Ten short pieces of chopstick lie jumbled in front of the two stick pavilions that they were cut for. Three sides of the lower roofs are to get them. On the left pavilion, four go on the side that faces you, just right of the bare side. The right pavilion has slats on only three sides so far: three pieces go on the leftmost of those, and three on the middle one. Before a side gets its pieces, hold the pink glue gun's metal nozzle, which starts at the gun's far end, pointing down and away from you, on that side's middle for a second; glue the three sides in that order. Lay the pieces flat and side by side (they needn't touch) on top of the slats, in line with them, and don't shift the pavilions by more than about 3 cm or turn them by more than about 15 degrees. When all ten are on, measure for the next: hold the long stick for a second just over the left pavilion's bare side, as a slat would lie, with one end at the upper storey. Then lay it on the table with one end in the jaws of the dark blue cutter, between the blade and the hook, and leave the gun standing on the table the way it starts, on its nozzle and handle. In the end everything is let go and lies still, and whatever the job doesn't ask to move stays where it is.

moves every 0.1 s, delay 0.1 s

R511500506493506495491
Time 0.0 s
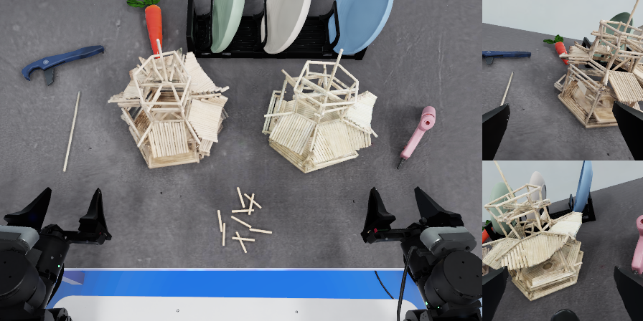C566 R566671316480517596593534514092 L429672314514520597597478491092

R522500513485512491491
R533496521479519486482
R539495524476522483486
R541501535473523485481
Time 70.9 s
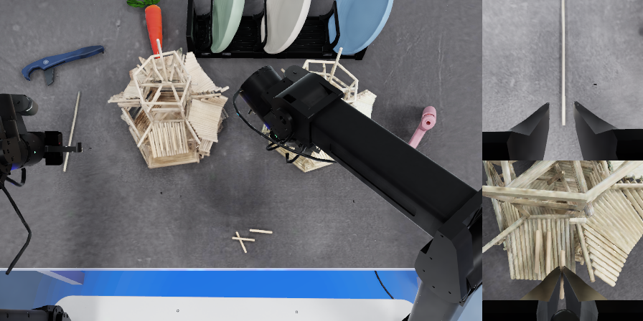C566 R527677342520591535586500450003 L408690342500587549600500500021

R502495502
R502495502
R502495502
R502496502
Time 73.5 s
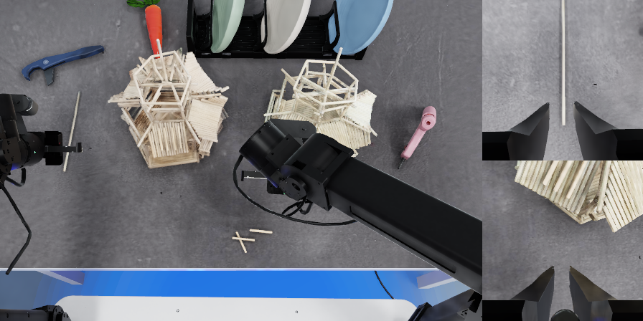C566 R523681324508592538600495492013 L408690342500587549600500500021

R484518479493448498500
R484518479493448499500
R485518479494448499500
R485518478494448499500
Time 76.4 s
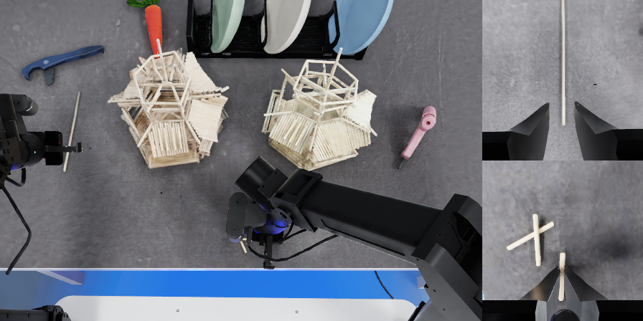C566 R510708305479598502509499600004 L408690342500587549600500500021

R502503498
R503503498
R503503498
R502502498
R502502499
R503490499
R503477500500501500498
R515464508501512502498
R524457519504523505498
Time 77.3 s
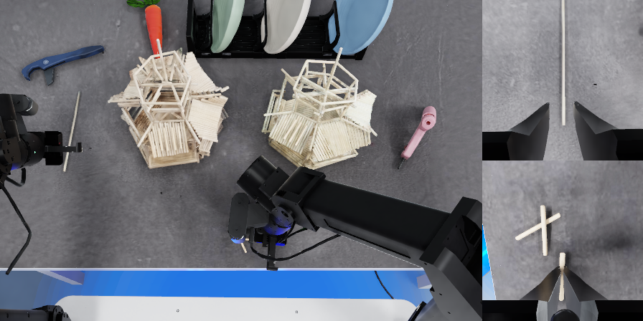C566 R512706304481598500509501600003 L408690342500587549600500500021

R538459526505534505498
R545463527504538505498
R549464528504540506498
R549464529505541506498
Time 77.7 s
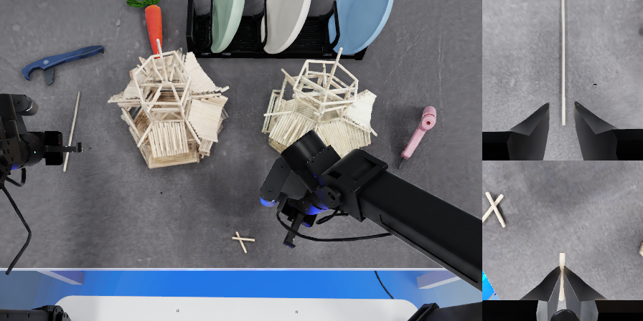C566 R526690314478596514550498587003 L408690342500587549600500500021

R546465530505540506498
R544465532506539506498
R530471539506530505498
R517478545505521503498
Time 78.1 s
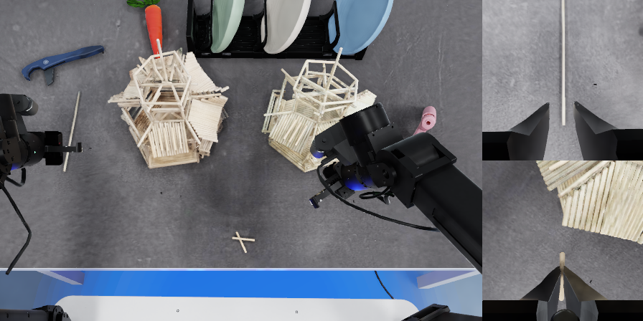C566 R543679325482594529585500553003 L408690342500587549600500500021

R503488541503511502498
R497492535503505501498
R496494521503501501498
R498492512504500501498
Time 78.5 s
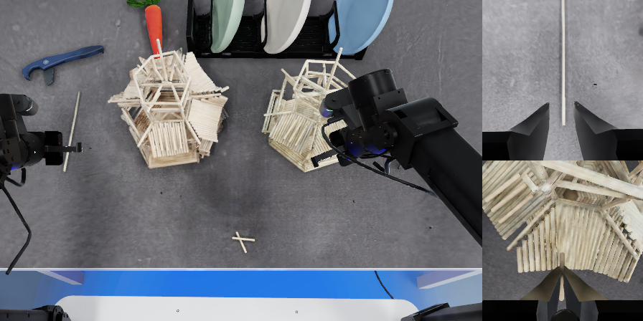C566 R545678338485594531591501541003 L408690342500587549600500500021

R499491506504500501498
R498491506504500501498
R499492506503500501498
R499492506503500501498
R499494504
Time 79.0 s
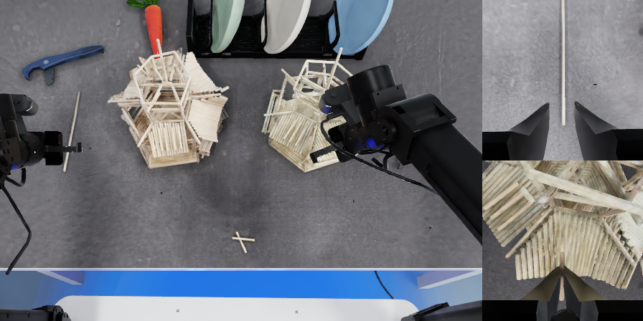C566 R545677339485593532591501541003 L408690342500587549600500500021

R499496502
R499497501
hold
hold
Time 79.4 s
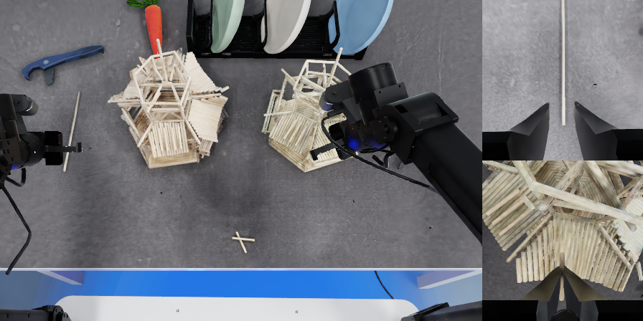C566 R544676340484593534591501541003 L408690342500587549600500500021

hold
R498508506
R495516512
R495519511
R497517507
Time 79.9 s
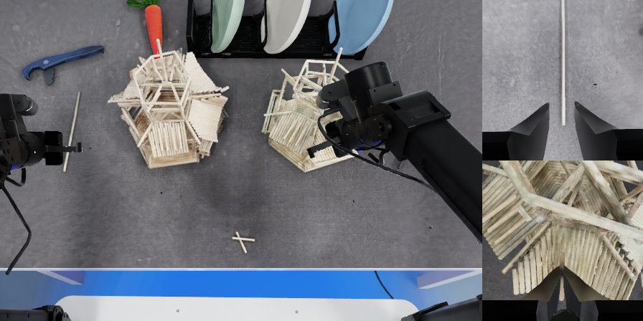C566 R543679343484593534591501541003 L408690342500587549600500500021

R499511502
R500506500
R500503499500500500514
R500503498500500500507
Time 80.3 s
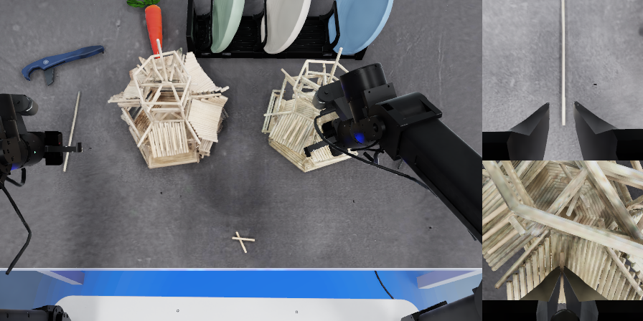C566 R543681344484592535591500541005 L408690342500587549600500500021

R502492492
R503481486
R505483467499499499500
R507491452499498500500
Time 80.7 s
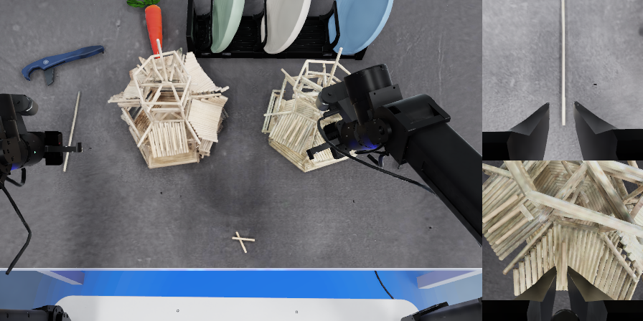C566 R543677341483592535591500541010 L408690342500587549600500500021

R492502444500487501500
R476506446502476502500
R458509451504465504500
R452510456505460504500
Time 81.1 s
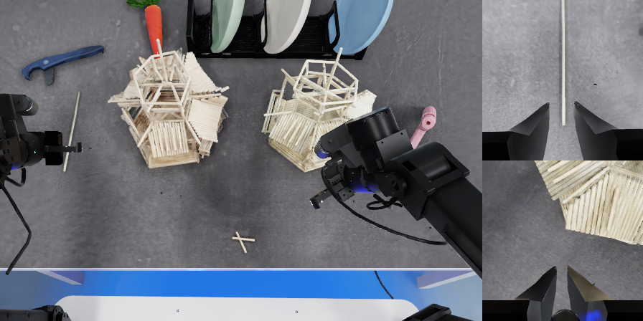C566 R539677320475591533580501559010 L408690342500587549600500500021

R448518462502458500505
R449524466500458496505
R454534474497461489505
R459539480496464484500
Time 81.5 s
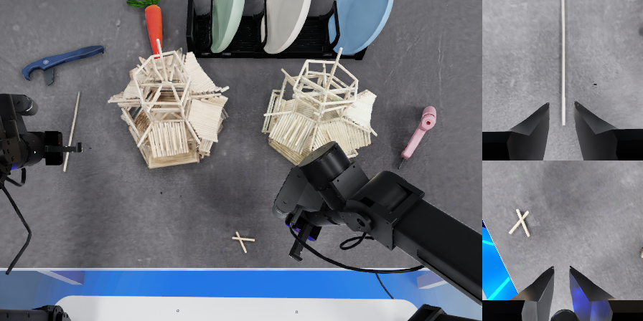C566 R522683307463591519545500589013 L408690342500587549600500500021

R468534487497472484500
R478528490497479486500
R491515495498489492500
R499506498499495496500
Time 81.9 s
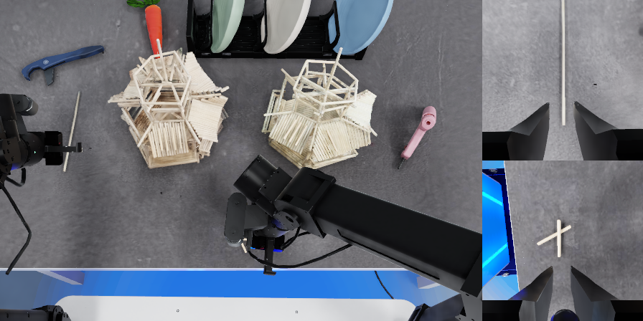C566 R508696300478597501506500600015 L408690342500587549600500500021

R502500499
R502501499
R503502499
R502501499
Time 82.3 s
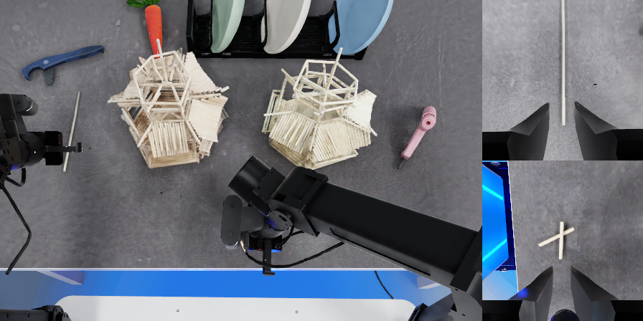C566 R508697300479598501503500600015 L408690342500587549600500500021

R502501499
hold
hold
hold
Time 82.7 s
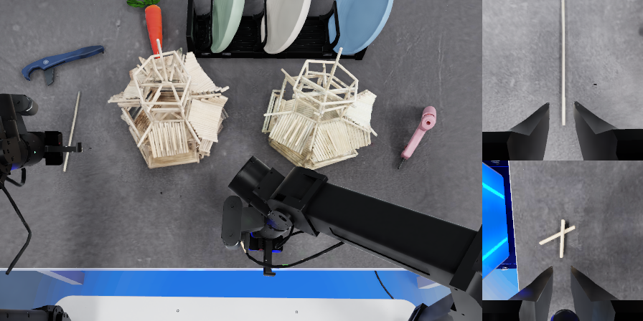C566 R508697300480598500503500600015 L408690342500587549600500500021

R495510500
R491520501
R490524501
R492523501
R495519501
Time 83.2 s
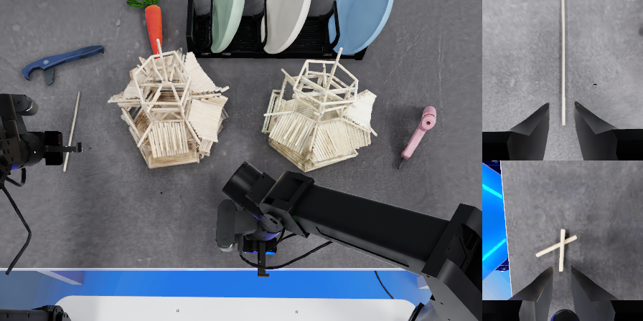C566 R506704300481598500503501600015 L408690342500587549600500500021

R497516500
R499509500
R499504500
R499502500500501500484
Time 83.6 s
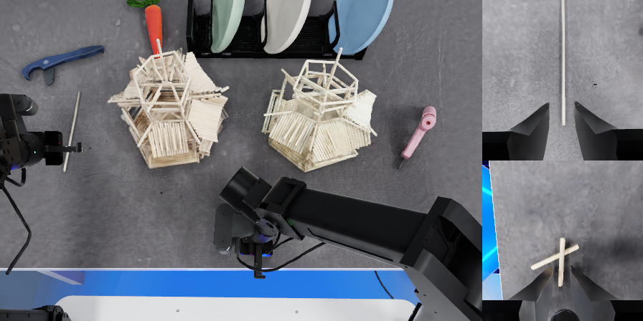C566 R505709300480598500503500600015 L408690342500587549600500500021

R499502500500501500484
R500502498500501500495
R500502498
R500502498
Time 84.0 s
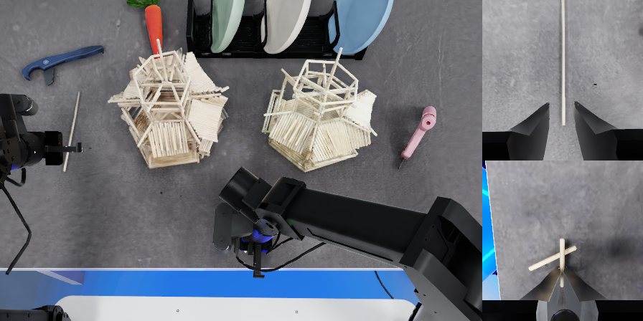C566 R505709301480598501504500600003 L408690342500587549600500500021

R501501498
R501501498
R501501499
R502487499
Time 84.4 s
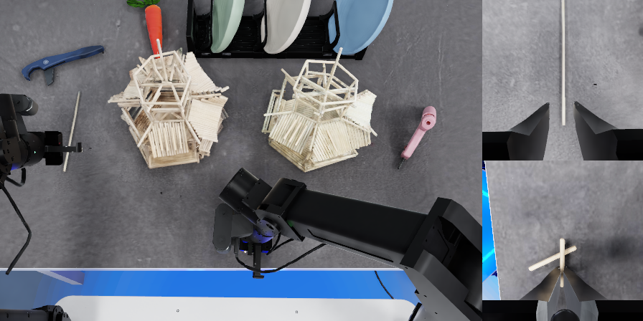C566 R504709301480598502504499600003 L408690342500587549600500500021

R502473500499501500497
R520462510500513502498
R535458522502526504498
R552463529502536503498
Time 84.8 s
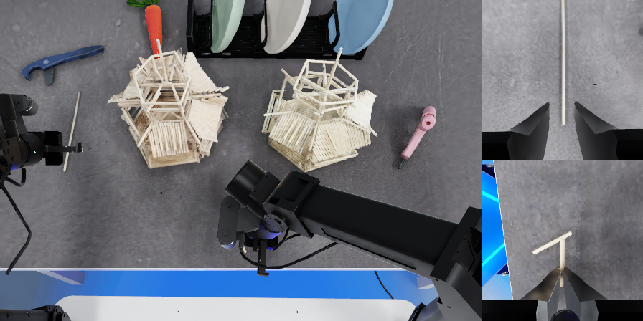C566 R509700302479598503513500599003 L408690342500587549600500500021

R557467529503539502498
R559468530503540503498
R559467531503540503498
R558468531503539503498
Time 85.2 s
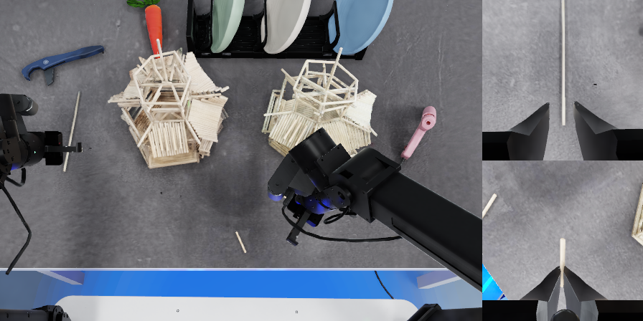C566 R530688314479597516558499581003 L408690342500587549600500500021

R557467532503539503498
R542472539504532502498
R529478545503525501498
R511488543502513501498
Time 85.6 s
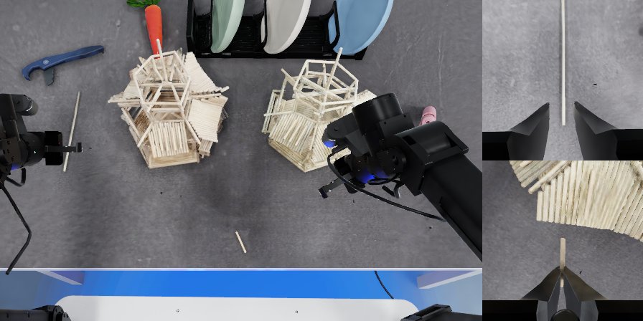C566 R547678327485596526588501548003 L408690342500587549600500500021

R501493538502506500498
R498495523
R500494511
R502493505
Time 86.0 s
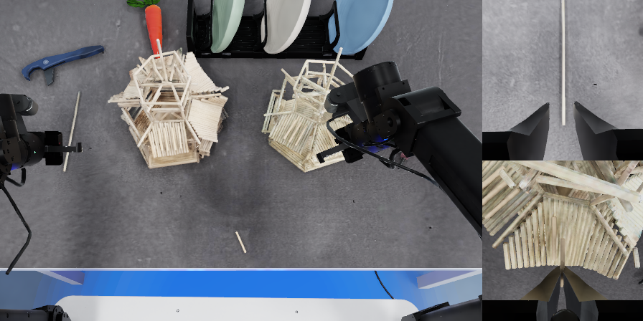C566 R548678338487596526591501541003 L408690342500587549600500500021

R502493504
R502493504
R502493504
R502495503
R501497502
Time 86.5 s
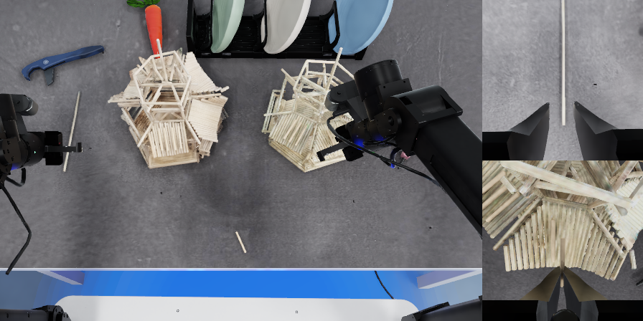C566 R548677338487595527591501540003 L408690342500587549600500500021

R501498501
hold
hold
R498507506
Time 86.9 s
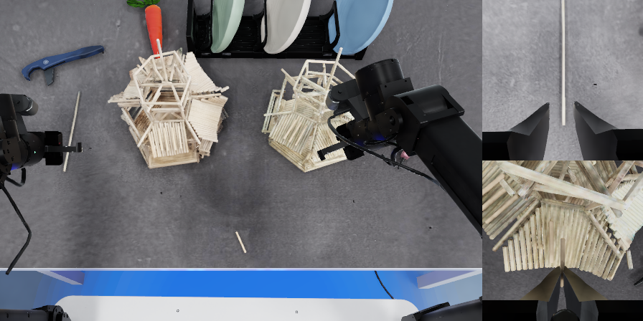C566 R548676339488595528592500540003 L408690342500587549600500500021

R495515512
R495519511
R497517507
R499511503
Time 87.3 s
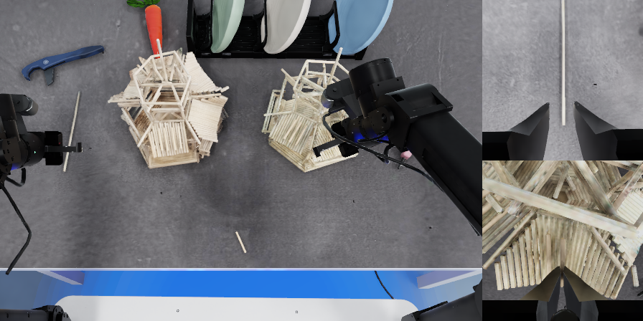C566 R547681342488595528592500540003 L408690342500587549600500500021

R499506501
R499503499500499500514
R500503499500499500506
R502492491
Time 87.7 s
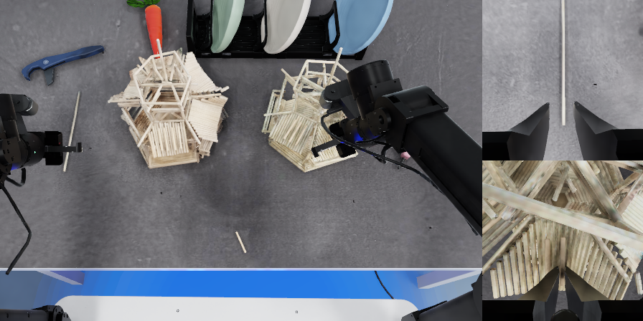C566 R547682343487595529592500540008 L408690342500587549600500500021

R503480483
R504483462
R503493446500500500505
R483502442503500502505
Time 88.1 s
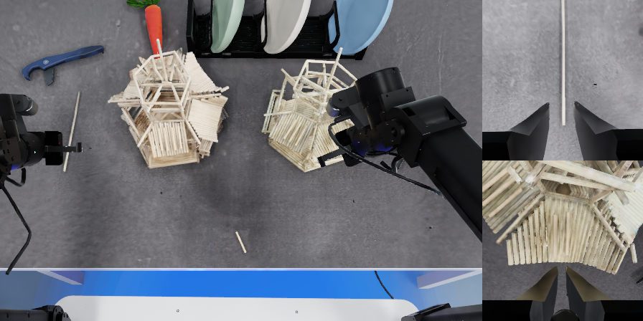C566 R548676334487594530591500541008 L408690342500587549600500500021

R463504448506500503500
R448507455508501505500
R445508461508503505500
R444516466504504502500
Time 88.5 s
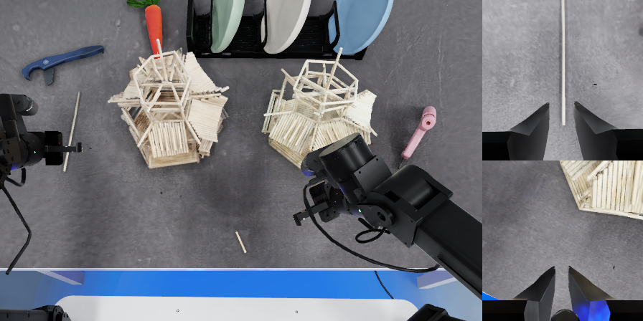C566 R533678313482592536590500544012 L408690342500587549600500500021

R444522470500504500500
R448533476492504496505
R450536482487503495505
R460533487486502495500
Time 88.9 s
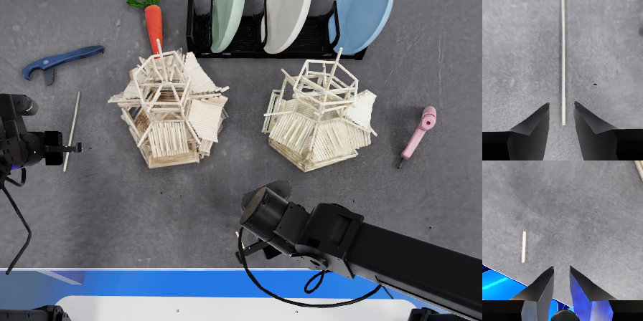C566 R512688301486594532590499543015 L408690342500587549600500500021

R469528488487501495500
R484515493492501497500
R496506496496501498500
hold
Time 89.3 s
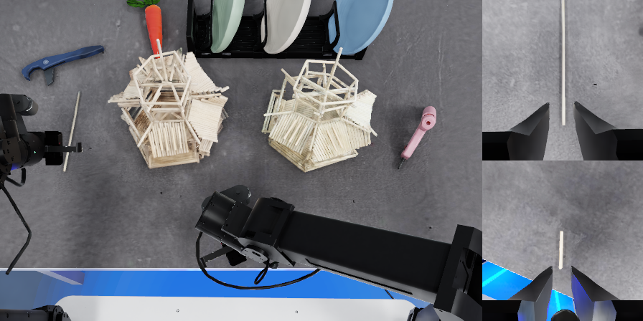C566 R502697297491598519591500542016 L408690342500587549600500500021

hold
R501502499
R501501499
hold
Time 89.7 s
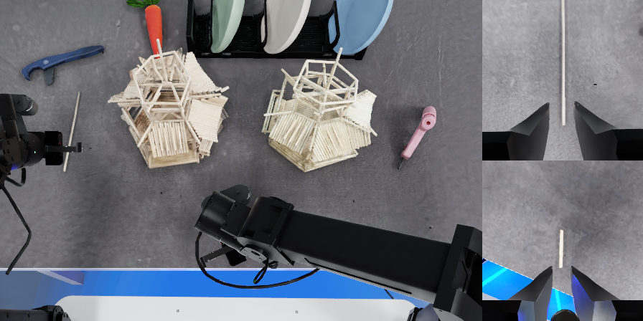C566 R502697297491598518591500542016 L408690342500587549600500500021

hold
hold
hold
R498510503
R496520507
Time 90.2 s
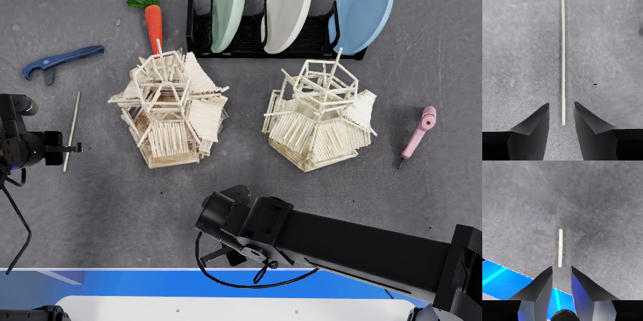C566 R502698297492598518591500542016 L408690342500587549600500500021

R496525508
R497524507
R498520503
R499517501
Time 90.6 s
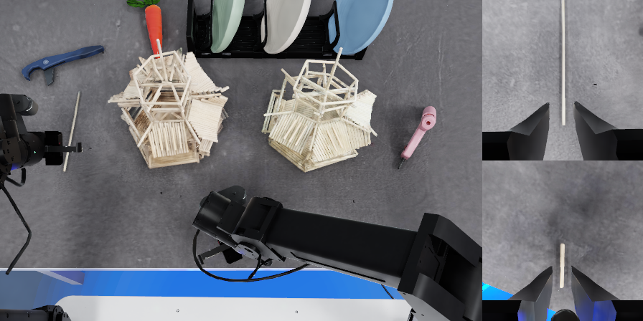C566 R501706300492598518591500541016 L408690342500587549600500500021

R500510500
R500504500
R501501500501499500484
R501502500501499500484
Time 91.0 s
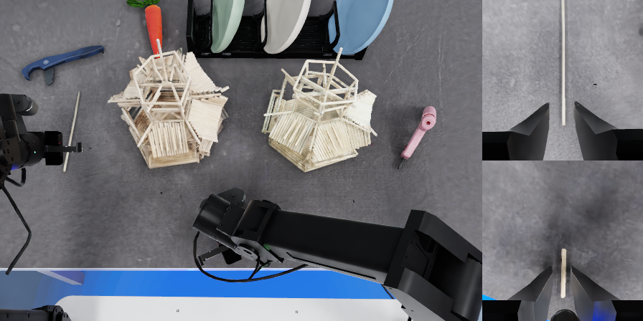C566 R501709300492598518591500541011 L408690342500587549600500500021

R501502500500499500494
hold
hold
hold
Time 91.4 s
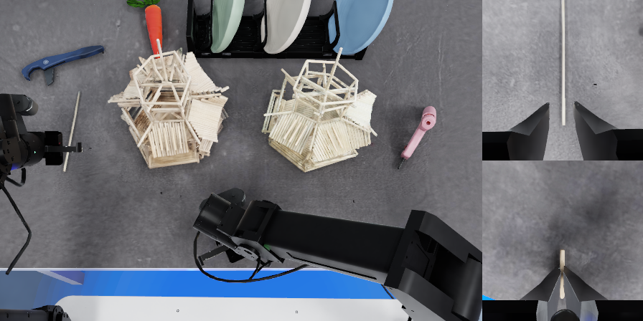C566 R501709300491598519591500542003 L408690342500587549600500500021

hold
hold
R501488500
R502475500
R518465509502500501498
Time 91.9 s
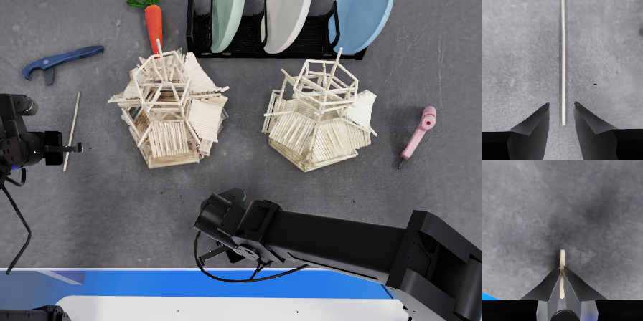C566 R501707300491598518591500542003 L408690342500587549600500500021

R532462519504501502498
R548467526505501501498
R553471527506500500498
R555472528506499501498
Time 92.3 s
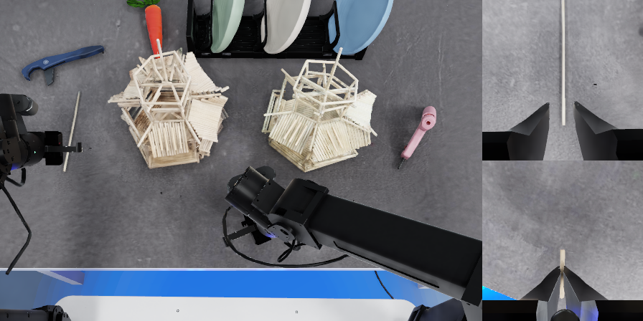C566 R514694307489597523592501540003 L408690342500587549600500500021

R553472528506499502497
R553472527506498502498
R552472526506498501497
R551473527505498501498
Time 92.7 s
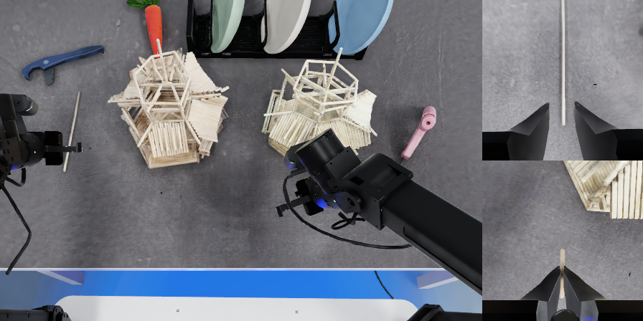C566 R535685319487594531592501538003 L408690342500587549600500500021

R549473529505498502497
R532477536505497502497
R518483542504497502497
R502491539502497502498
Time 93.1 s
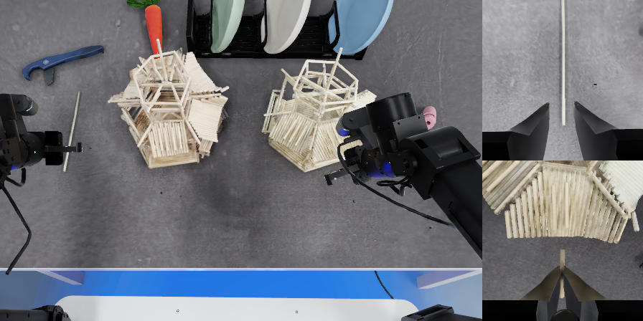C566 R551678330486593535593500537003 L408690342500587549600500500021

R495494534502498501497
R492494519
R496494508
R498493502
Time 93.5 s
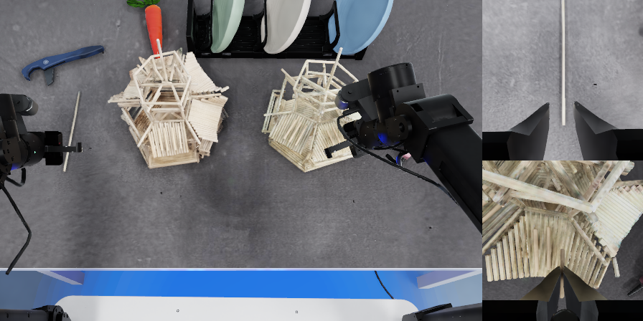C566 R551677342485592535592500539003 L408690342500587549600500500021

R498494502
R498494502
R498494502
R498496501
R499497500
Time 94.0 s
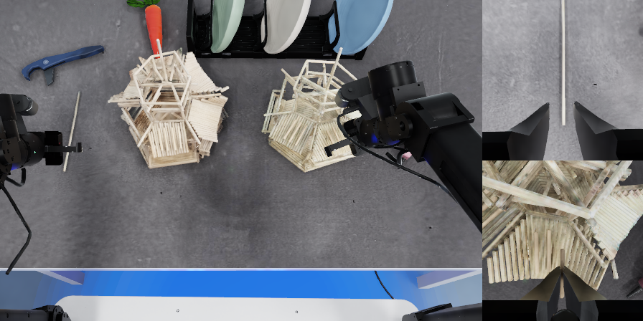C566 R551676342485592536592500539003 L408690342500587549600500500021

R499498500
hold
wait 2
R498508506 L501510509
R495515511 L501519518
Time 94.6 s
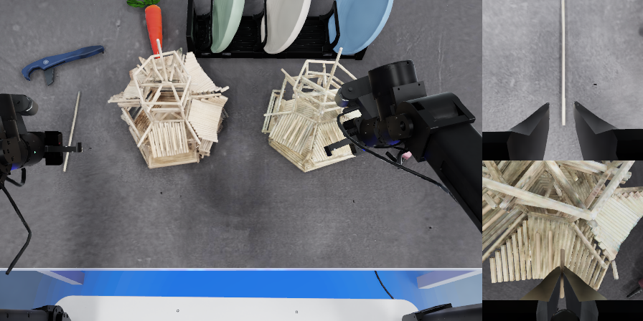C566 R550676343484592536592500540003 L408691342500587549600500500021

R495518511 L501526525
R497517507 L500526529502500500500
R500511503 L500525524
R500506501 L500523518
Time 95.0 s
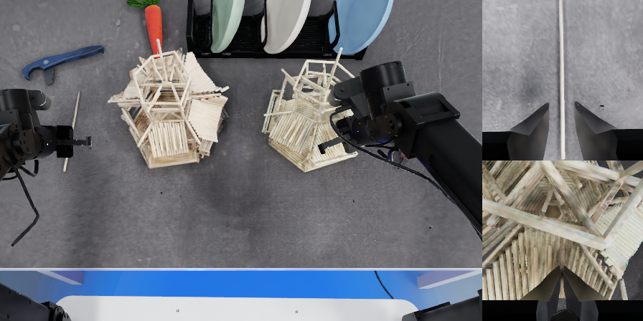C566 R549680346484592536592500540003 L408700349501588548600499499021

R500503500500501500514 L500519511
R501503500500501500506 L500516505
R503493494 L499509502
R504482489 L499504501
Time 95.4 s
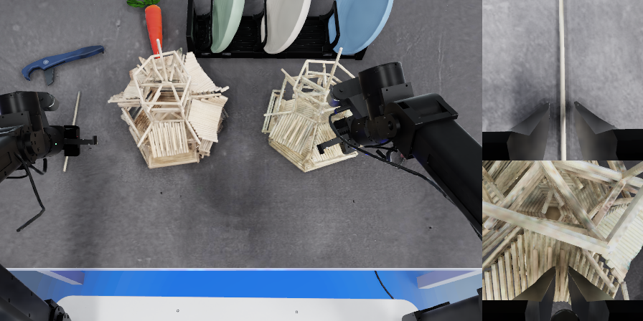C566 R548681346484592537592500540010 L408708354501587549600499499021

R508483472 L499501501500500501478
R511490458500502500500 L500501500500500501478
R519495451503508501513 L500501500500500500490
R525493454508513501513
